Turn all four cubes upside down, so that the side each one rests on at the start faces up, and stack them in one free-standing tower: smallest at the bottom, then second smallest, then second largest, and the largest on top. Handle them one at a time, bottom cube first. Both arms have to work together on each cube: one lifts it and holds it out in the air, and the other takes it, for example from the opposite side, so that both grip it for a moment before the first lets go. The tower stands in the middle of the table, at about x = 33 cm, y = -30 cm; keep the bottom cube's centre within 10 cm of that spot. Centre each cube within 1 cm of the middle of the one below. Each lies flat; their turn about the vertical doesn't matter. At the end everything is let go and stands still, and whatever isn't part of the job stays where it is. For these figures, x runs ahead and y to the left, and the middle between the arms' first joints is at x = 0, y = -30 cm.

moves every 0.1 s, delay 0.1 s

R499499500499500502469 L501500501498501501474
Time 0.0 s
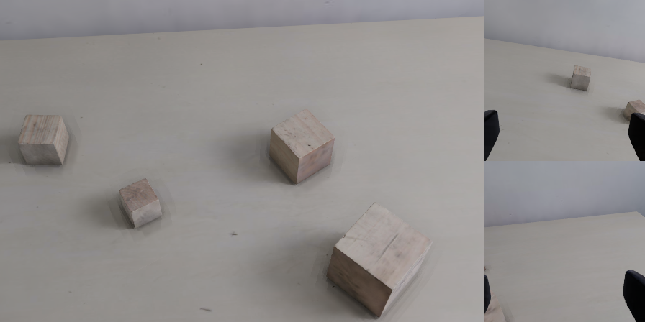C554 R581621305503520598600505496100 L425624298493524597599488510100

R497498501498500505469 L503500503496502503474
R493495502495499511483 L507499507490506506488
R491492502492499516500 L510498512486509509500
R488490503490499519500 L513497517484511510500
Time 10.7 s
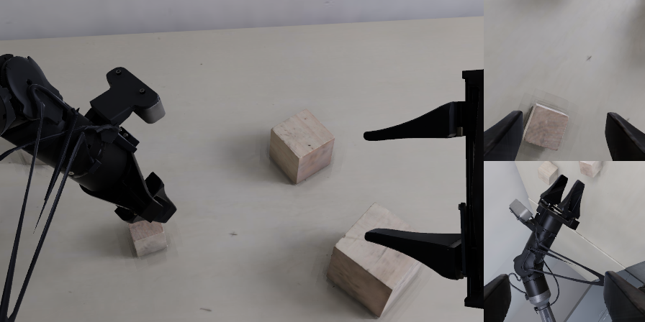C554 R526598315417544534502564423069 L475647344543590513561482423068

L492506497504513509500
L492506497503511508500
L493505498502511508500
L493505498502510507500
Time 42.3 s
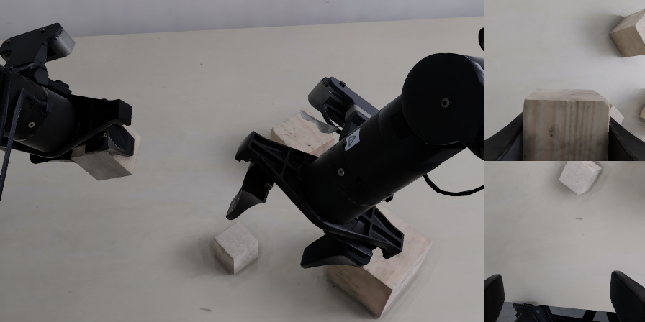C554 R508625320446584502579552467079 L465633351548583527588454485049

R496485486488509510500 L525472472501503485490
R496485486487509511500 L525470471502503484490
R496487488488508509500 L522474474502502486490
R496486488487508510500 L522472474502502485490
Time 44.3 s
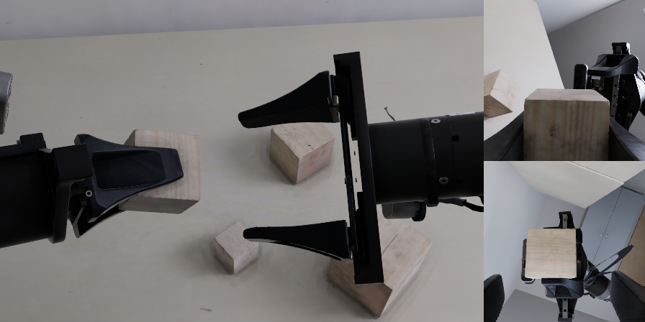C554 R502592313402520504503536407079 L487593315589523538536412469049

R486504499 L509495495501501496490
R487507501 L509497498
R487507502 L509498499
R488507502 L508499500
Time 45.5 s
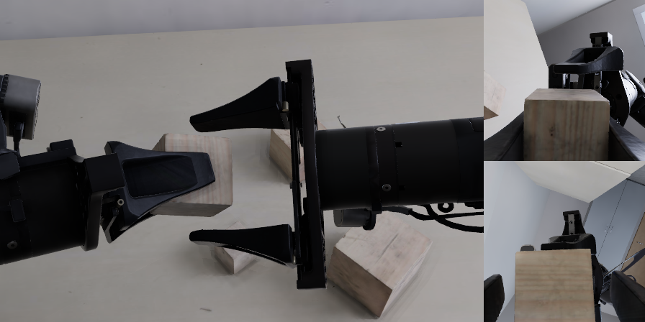C554 R493593313402517504502534406079 L492592314590520538533412467049

R496503501 L503500500
R497503501 L502500500
R498503501
R498503501
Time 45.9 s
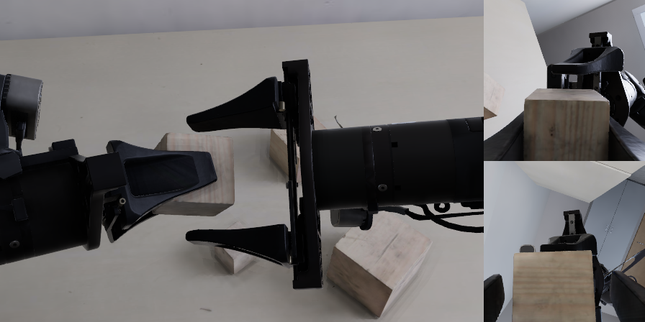C554 R492593313402517504502534406079 L493592314590519538533412467049

R498503500
R499502500
hold
hold
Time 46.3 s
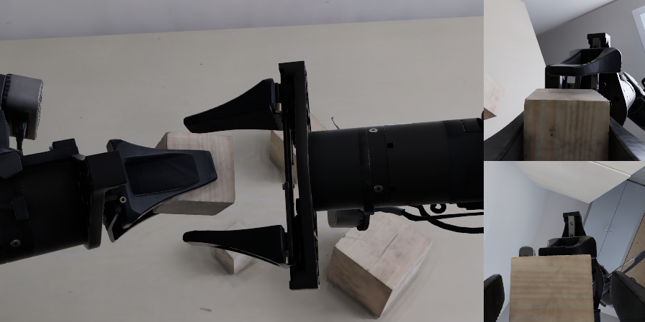C554 R492594313402518504502534406079 L493592314590519538533411467049

hold
R500500500500500499460
R500500500500500500460
R500500500500501500460
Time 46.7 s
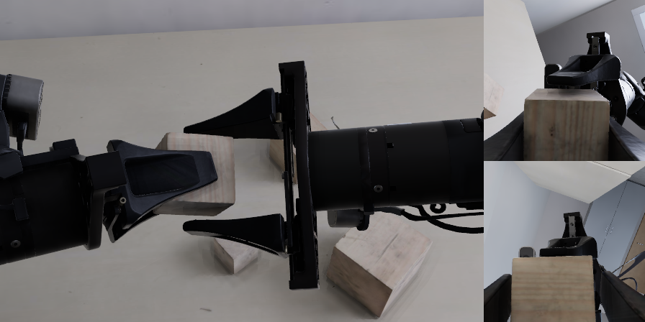C554 R492594313402518505502534406056 L493592314591519538532411467049

R500501499500500500460
R500501499500500500460
R500501499500500500460
R500500499
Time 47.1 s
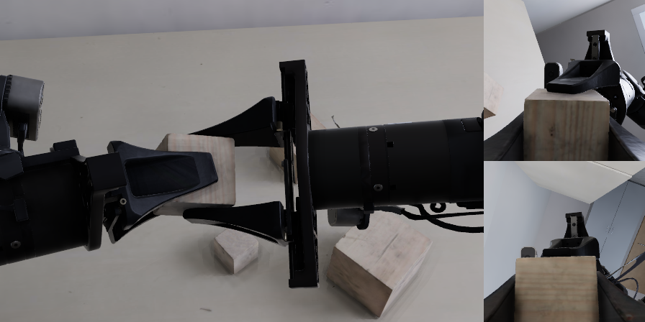C554 R492594314402518505502534406049 L493592314591519538532411467049

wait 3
L500500500500500500540
L500500500500500500540
R503501501 L497499499500500500534
R506500503 L493499498500500500514
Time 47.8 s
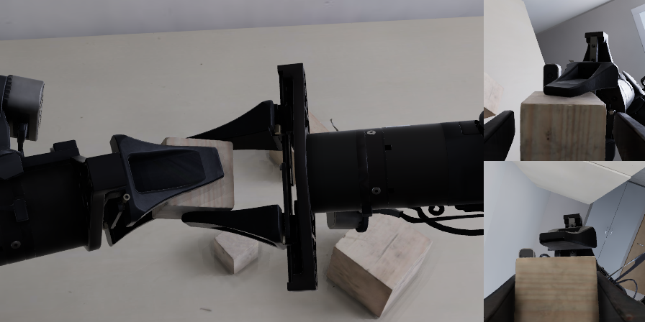C554 R491594313402518505502534406049 L493592313591519538532411467082

R510503503502499498490 L486497495
R513505504504498496490 L478496492
R510511502508495490490 L477497490498500500500
R505515500512493486490 L479498490496500500500
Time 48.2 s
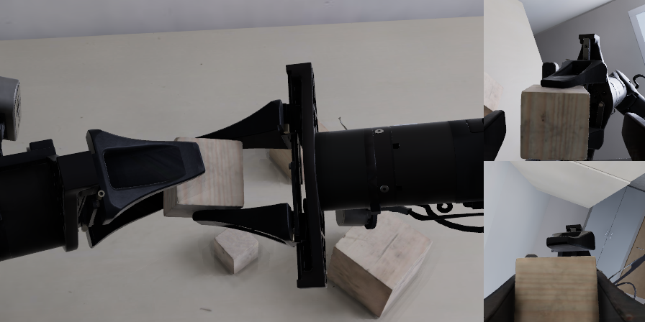C554 R494596314402521505503536407049 L488590312591518538531411468090

R502517500515491484490 L486500494490499498500
R501519502516491483490 L491501497485498496500
R502520504517491483490 L496502501480496495500
R502520505517491483490 L498501504478496494500
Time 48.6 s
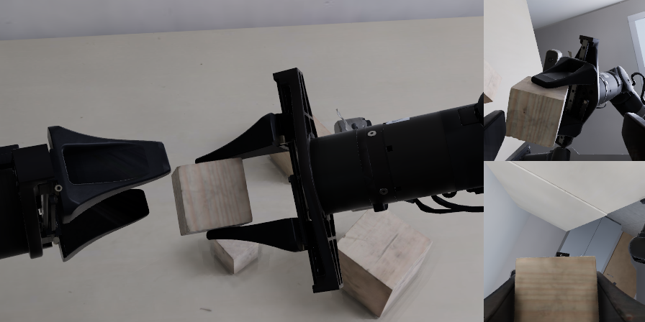C554 R495602314407536500519548414049 L484590311591518537527406479090

R504520506518491483490 L499501506477496494500
R504520507518491483490 L499501507476496493500
R505520509518490484490 L499502507476496494500
R506519510518490484490 L499502508476496494500
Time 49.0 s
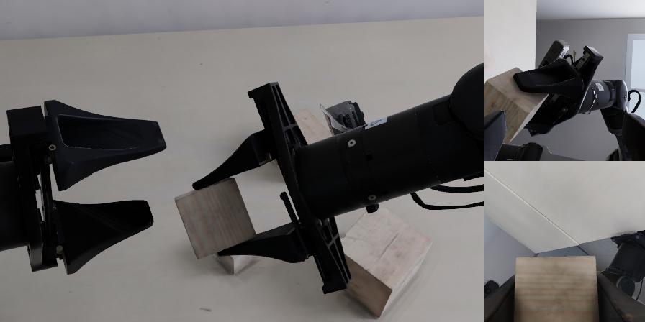C554 R495609314415552498537558428049 L484590312591519536518402505090

R507519511519489485490 L499502508476495494500
R507519512519489485490 L499502508476495494500
R507518513519488486490 L499502508476495494500
R507518514519488486490 L499502508476496494500
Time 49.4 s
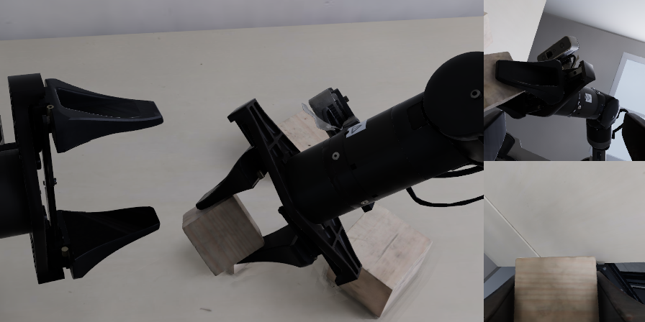C554 R497615316424565498556563445049 L484590314592520535509406532090

R507517515519488486490 L499502508476496494500
R507517516520487486490 L499503507476495494500
R507517517520487487490 L499503507476495494500
R507516518520487487490 L499502508476495494500
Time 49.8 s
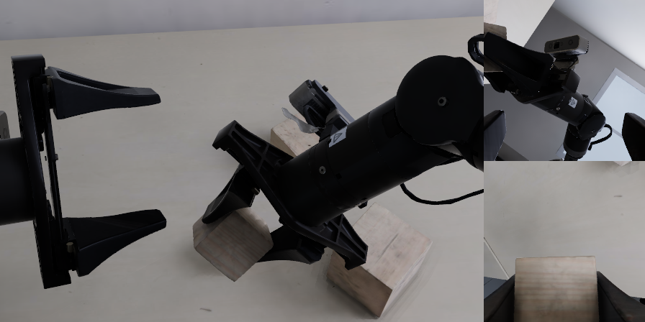C554 R499622318435576501571562467049 L485591316592521534498418557090

R506516519519486487490 L499502508476495495500
R505515520519486488490 L498502508476495495500
R505515520520486488490 L498503507478495495500
R504515521520485488490 L498503507479496495500
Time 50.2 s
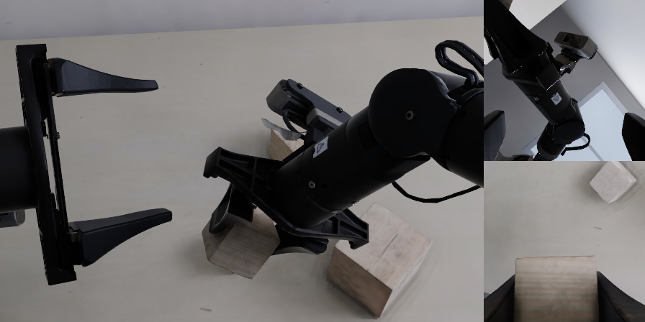C554 R501628322444583506582556491049 L485591319592522533488436576090

R503515521520485488490 L499502506483497496500
R503515522519485489490 L499502506485497497500
R502514522519484489490 L498502504491498499500
R501513522519484489490 L498502503496499500500
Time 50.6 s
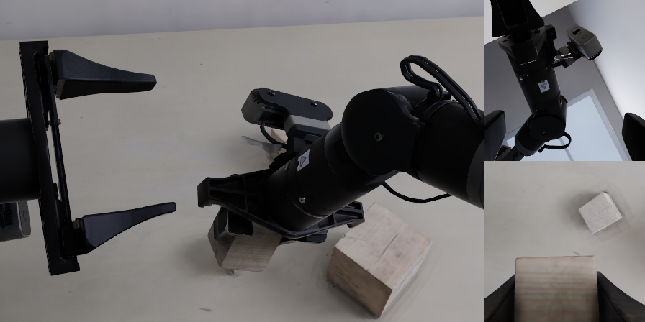C554 R501635326453587512588545516049 L485591320592523531482453586090

R500513522519484489490 L498502502
R499513523520484490490 L498501502
R498513523520483490490 L498501502
R497513522519483490490 L498501502
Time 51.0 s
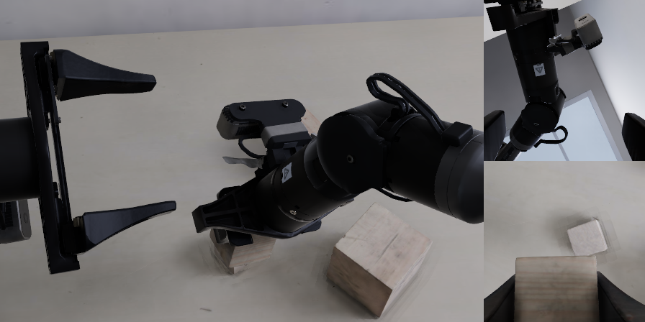C554 R501640331459589520587531539049 L485591320592523531482455587090

R497515520518483490490 L499501501
R496516519518482490490
R496515518516484491490
R496514516515485492490
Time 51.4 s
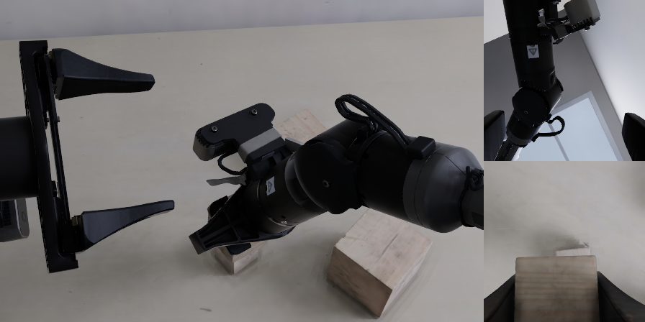C554 R499646335463589528579514560049 L484592320592523531482454587090

R497508512511490495490
R498507509507494497490
R499507508505497498490
R500507507504498498490
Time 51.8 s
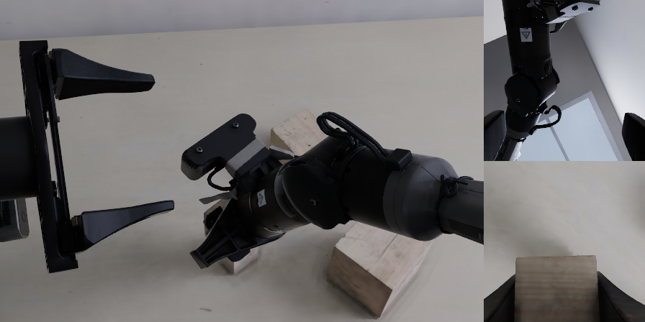C554 R498650337464588532573504568049 L484592320592524531482454587090

R500507506504498499490
R500507506503499500490
R500505506
R500504506
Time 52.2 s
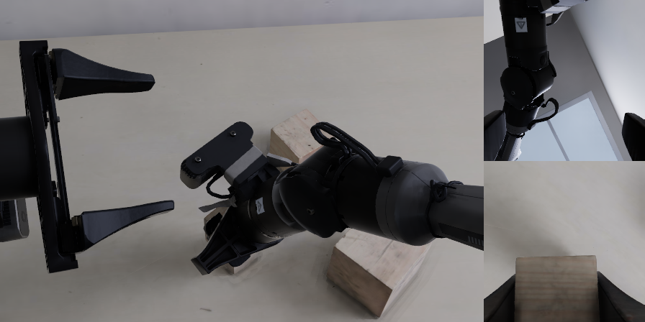C554 R498653338465588533572502570049 L484592320592524531482454587090

R500504505
R500503505
R500503505
R500501505
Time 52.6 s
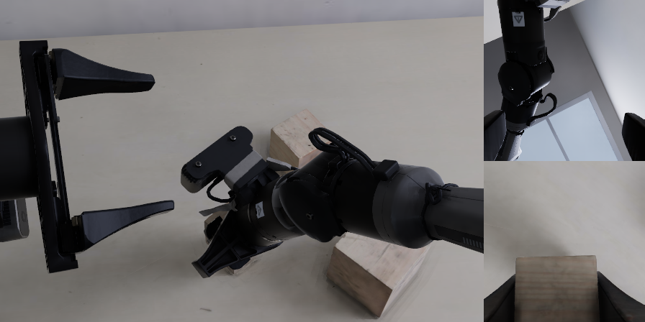C554 R498654338465587533572502570049 L484592320592524531482454587090

R501501504
R501501504
R501501504
R501501504
